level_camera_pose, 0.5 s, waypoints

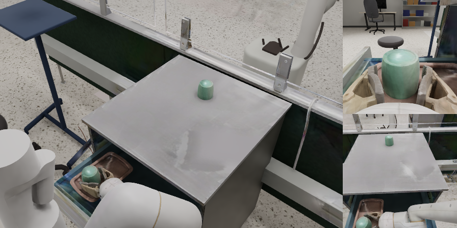R -303 1039 788, -76 15 63, 64 0 77, 79. Camera 914, 0 67 74, 100 0 0
R424760447424515563564500577079

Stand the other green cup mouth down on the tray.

R427735449421516559557484581090
